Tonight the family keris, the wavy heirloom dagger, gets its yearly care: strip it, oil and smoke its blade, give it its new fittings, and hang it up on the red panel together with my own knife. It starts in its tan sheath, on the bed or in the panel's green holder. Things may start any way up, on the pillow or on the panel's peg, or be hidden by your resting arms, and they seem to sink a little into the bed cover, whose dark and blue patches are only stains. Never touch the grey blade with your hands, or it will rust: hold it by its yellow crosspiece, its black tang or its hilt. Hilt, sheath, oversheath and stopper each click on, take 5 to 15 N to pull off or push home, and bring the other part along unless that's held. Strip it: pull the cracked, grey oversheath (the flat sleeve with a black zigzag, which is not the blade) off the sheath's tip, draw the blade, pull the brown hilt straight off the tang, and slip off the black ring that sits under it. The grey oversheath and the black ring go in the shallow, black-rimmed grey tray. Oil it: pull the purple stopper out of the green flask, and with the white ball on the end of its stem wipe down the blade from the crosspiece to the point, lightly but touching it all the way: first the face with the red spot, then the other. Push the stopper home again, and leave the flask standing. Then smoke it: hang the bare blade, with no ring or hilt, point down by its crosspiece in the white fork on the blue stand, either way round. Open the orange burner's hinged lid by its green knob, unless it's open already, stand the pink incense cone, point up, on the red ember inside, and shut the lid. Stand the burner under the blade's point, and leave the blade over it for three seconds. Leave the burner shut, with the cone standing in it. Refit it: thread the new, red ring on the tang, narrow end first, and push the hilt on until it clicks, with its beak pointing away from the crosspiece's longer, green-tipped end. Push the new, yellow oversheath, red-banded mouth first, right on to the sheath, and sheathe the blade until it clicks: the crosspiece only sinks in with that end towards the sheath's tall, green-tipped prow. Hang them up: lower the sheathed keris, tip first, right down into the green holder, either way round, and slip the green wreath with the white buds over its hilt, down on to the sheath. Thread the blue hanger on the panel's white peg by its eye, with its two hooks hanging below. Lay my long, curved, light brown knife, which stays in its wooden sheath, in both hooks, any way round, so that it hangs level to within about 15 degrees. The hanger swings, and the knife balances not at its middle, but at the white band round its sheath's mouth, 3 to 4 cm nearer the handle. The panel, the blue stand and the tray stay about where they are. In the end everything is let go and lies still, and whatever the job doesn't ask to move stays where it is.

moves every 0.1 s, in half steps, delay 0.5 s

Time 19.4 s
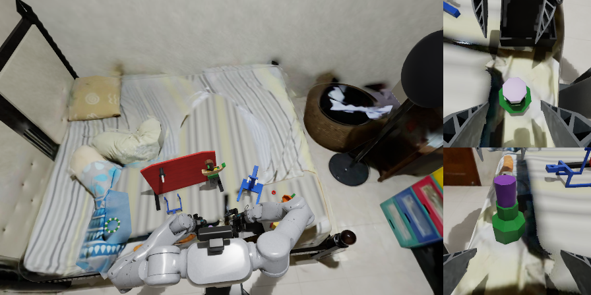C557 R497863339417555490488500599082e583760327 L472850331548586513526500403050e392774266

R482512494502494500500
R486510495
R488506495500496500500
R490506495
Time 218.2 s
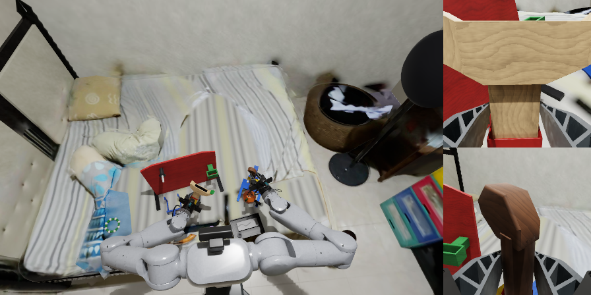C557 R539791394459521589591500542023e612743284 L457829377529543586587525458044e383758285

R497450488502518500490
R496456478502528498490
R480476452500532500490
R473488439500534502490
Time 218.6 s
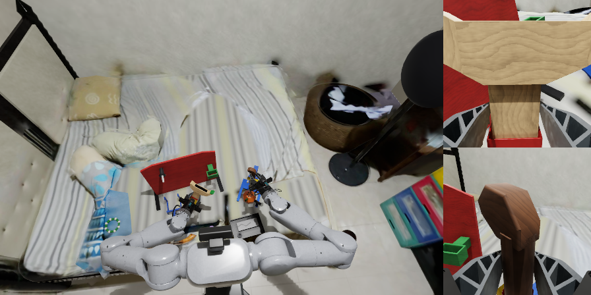C557 R540790394461522589592500540023e612742284 L457829377529543586587525458044e383758285

R452482455497520512490e473588483
R435464482494508518490e468582501
R452458500499502512490
R451454512501496514490
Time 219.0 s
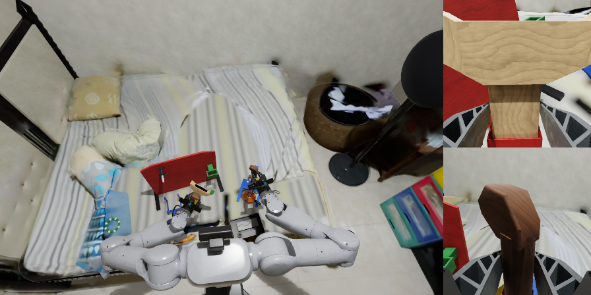C557 R541782391479521596598497522023e612743284 L457829377529543586587525458044e383758285

R448456517497492514490
R438446522499490516490
R459458514501494512490
R459458514501494512490
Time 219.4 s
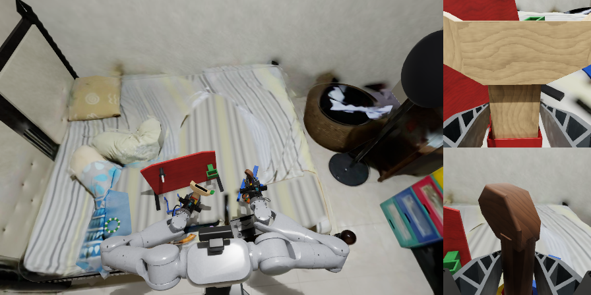C557 R532779385487523596599504512023e607757283 L457829377529543586587525458044e383758285

R450458518497492512490
R442446523499490516490
R462460517501494512490
R462460517499494510490
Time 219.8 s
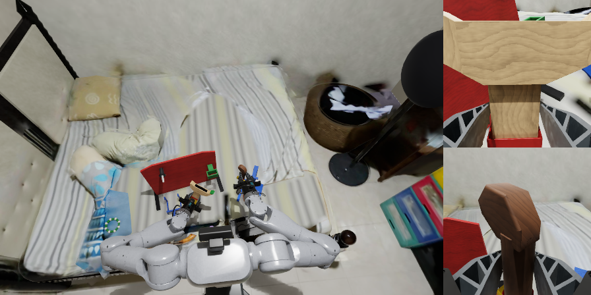C557 R523772388481525595598513516023e602765287 L457829377529543586587525458044e383758285

R450460518497492512490
R440444523499492516490
R461462514499494510490e472508544
R461460514499494510490e474502544
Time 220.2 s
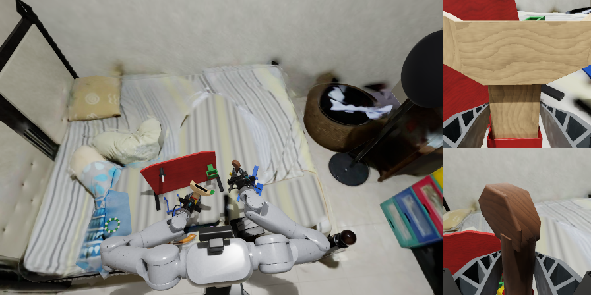C557 R513765391473526593595521522023e594773295 L457829377529543586587525458044e383758285

R456462518497492510490
R452454520499492512490
R460462516499494512490
R465476509499494510490
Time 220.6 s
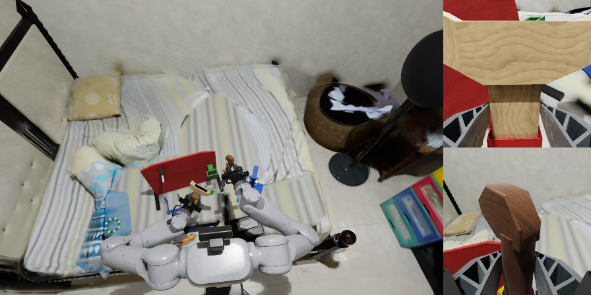C557 R504758394467526591592529526023e587776302 L457829377529543586587525458044e383758285

R469488505499496506490
R472494503500496504490
R478494504500498504490
R482494502500498504490
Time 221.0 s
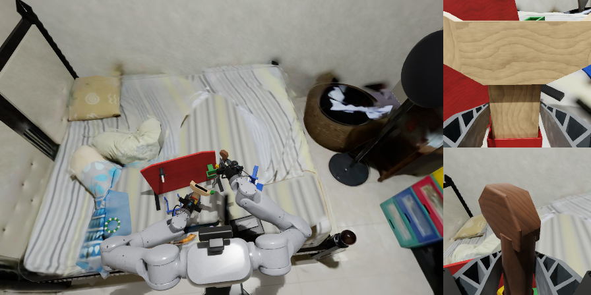C557 R496752397461526588589536529023e581777310 L457829377529543586587525458044e383758285

R486494503
R490494503500498502490
R490496503
R488496501500498504490
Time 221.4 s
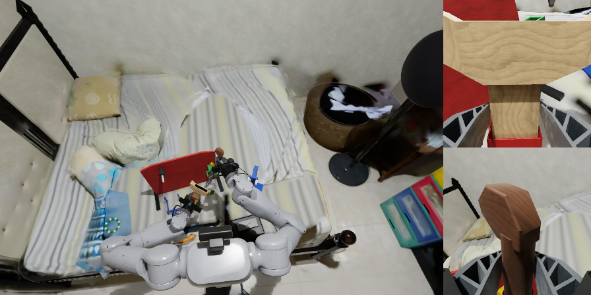C557 R490751398458525587587539531023e577779313 L457829377529543586587525458044e383758285

R488496501
R492496501
R496496500
hold
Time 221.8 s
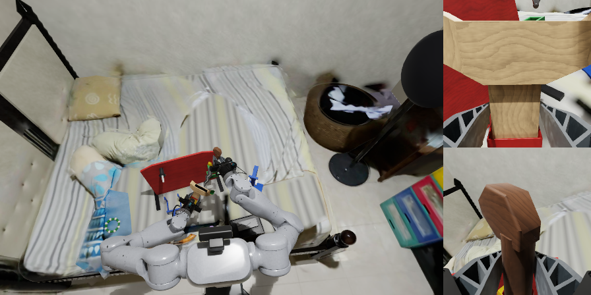C557 R488751399457525587586541531023e575779315 L457829377529543586587525458044e383758285

hold
hold
hold
R490498497
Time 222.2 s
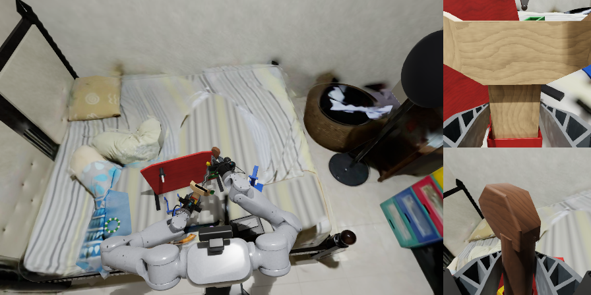C557 R487751399456525586585542532023e573779315 L457829377529543586587525458044e383758285

R480498494
R479510492
R484520495
R489534493
R491538491
R493542491498500502490
R497544492498502504490
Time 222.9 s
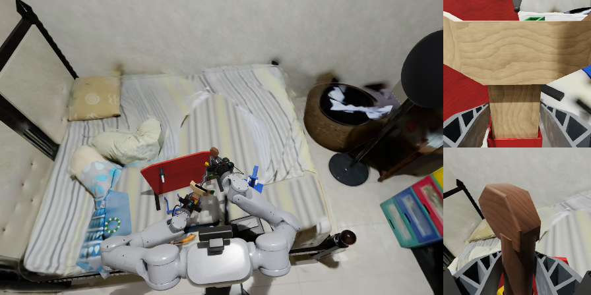C557 R484751398456524587585541532023e572780315 L457829377529543586587525458044e383758285

R491556489
R483564486
R477572484
R475574484e503506484
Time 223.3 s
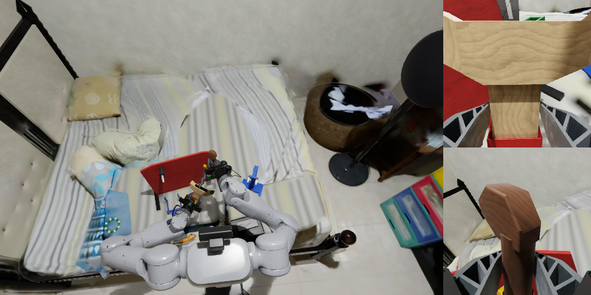C557 R482756397456523587585542532023e572782313 L457829377529543586587525458044e383758285

R472576481e501506486
R473574483
R473574483
R474574482
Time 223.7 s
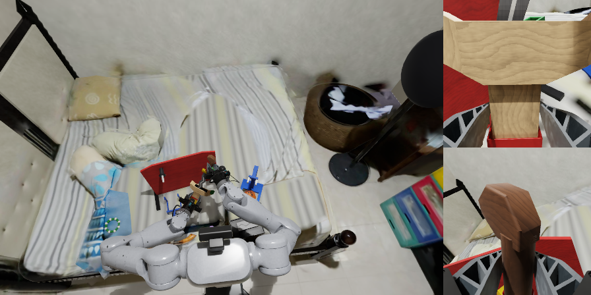C557 R479766395456522587585543531023e573784308 L457829377529543586587525458044e383758285

R474572482
R473568483
R483544488
R489530491
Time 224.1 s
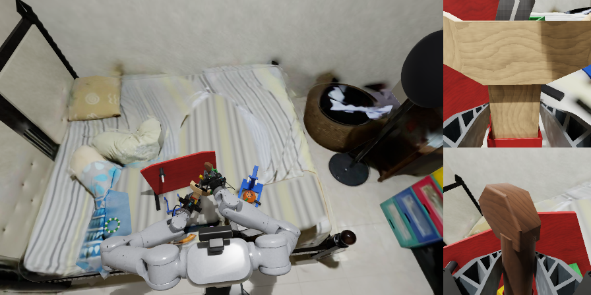C557 R474780392456523587585543531023e572786305 L457829377529543586587525458044e383758285

R490524495
R487532493
R487532491
R493520493
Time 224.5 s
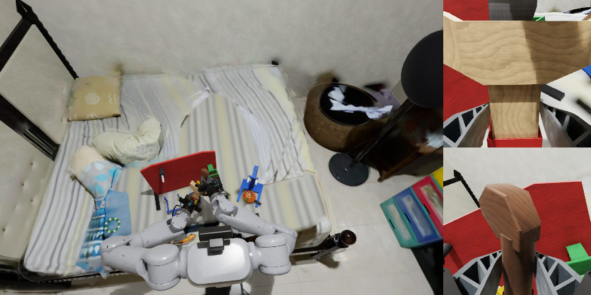C557 R470792389456524587585543531023e569788303 L457829377529543586587525458044e383758285

R494518495
R491520493
R491524491
R493518491
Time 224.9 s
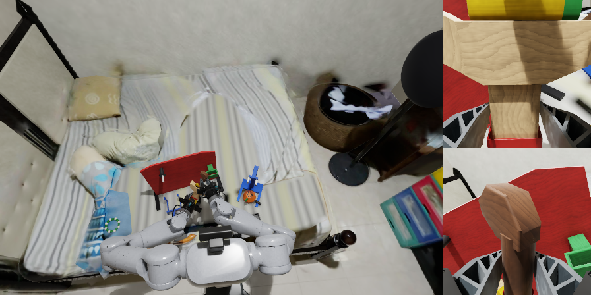C557 R468797388457523587585543531023e568789301 L457829377529543586587525458044e383758285

R494512495
R494514495
R494516495
R495516493e502498504
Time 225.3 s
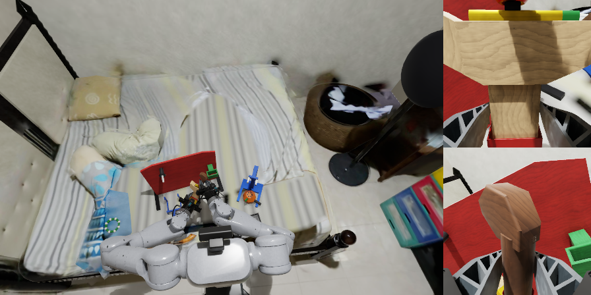C557 R467799388456523587585543531023e567790301 L456829377529543586587525458044e383758285

R495518491
R495518491
R495516493 L502496500
R495514493 L502496502
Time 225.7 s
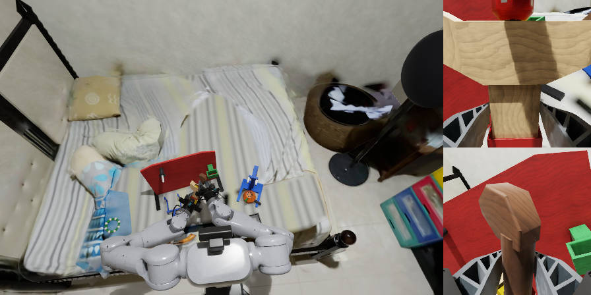C557 R466800388457523587585544531023e566790301 L456829377529543586587525458044e383758285

R495514493 L504496502
R497514494 L504496502
R497514494 L504496502
R497514492 L504496502
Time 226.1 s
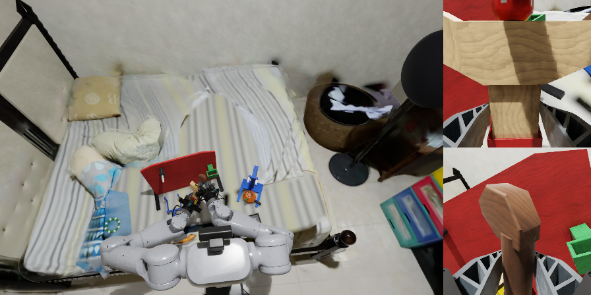C557 R466801387457522587585544531023e566790301 L456830377528544585587525458044e383758285

R497514492 L504496502
R497514494 L504496502
R498506496498498500490 L502498500
R500498500500500500490 L500500500
L500500500500500500519
L500502500498500500519
R498504498 L500502498498500500517
L492510497
L490512495
L490512495
L490512495
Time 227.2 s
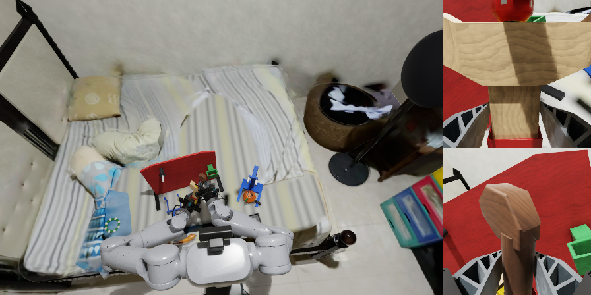C557 R466801387457522587585544531023e566790301 L457828378529542586587525458059e383758285

L482500474
L476490452
L453492447
L432498456
L430504470496498504500
R513476513502492498490 L448526473490490501500
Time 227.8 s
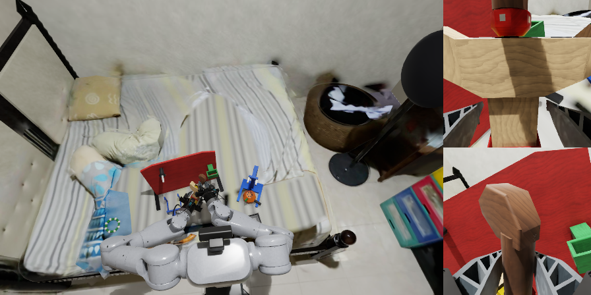C557 R466801387457522587585544531023e566790301 L457827377530542586587524458062e382756284

R524450526506486499490 L458544474486482499500
R538430542510484497490 L463552470484480497500
R527452529508490497490 L476540478488488497500
R527452529508490497490 L478540480488488497500
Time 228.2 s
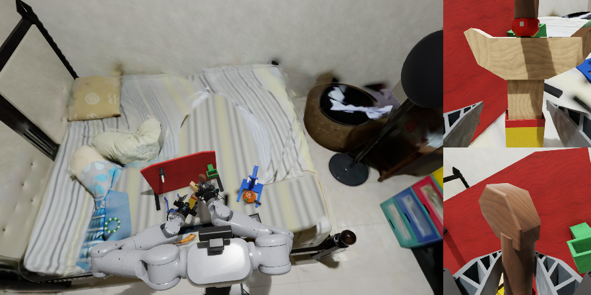C557 R465801387457522587585544531023e568789302 L448824370530542586587524458062e379750279

R526444528506484497490 L470548477484482495500
R538428542510482497490 L466554473482480494500
R529448531508488499490 L478538478488486497500
R531454531508490497490 L478538480490486499500e505514488
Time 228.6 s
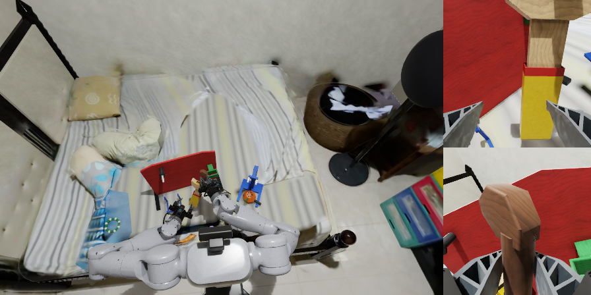C557 R470792392449520583582541540023e574784305 L442830366522547585592519466062e378749277

R527446529508484497490 L472546475486482497500e505518488
R538432542510486497490 L464552473484480495500
R531452533506492497490 L476536480490486497500
R529454531506490497490e526458518 L474536482492484499500
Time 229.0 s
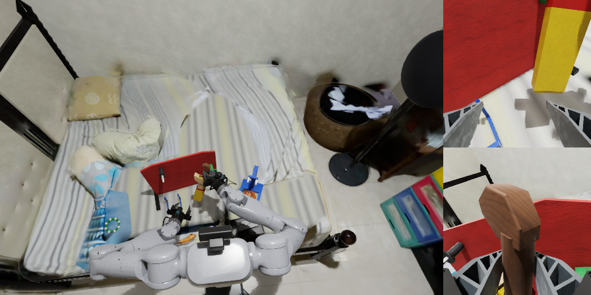C557 R474782397439518578577539551023e581778309 L438837363515553583596512475062e378751276

R529446531508484497490e528452521 L472544477488480497500
R540434542511486495490 L466550473486480495500
R533454533506492497490 L476534480492486497500
R531452533506490497490 L476536480492484499500
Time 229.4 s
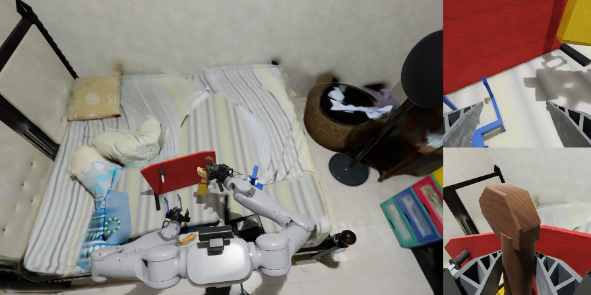C557 R478773402432516571571535560023e587771312 L433844360507559581599508486062e379753275

R531446533506484497490 L472544477490480497500
R540428544510486497490 L468550473488478497500
R531448533508492499490 L476536480492486497500
R525452532508490499490 L476536480492486497490
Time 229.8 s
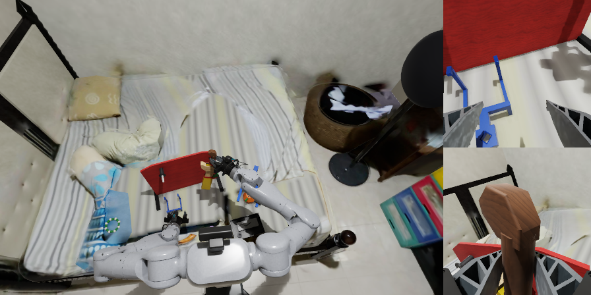C557 R483763407424514564565532569023e591764316 L428850357499563578600504497062e380756275

R523454532506486497490 L470540477490482497490
R525448536506488499490 L472540475490482499494
R519456530506490499490 L478534480492484499500
R512474519504494498490 L485524485494490499500e507514489
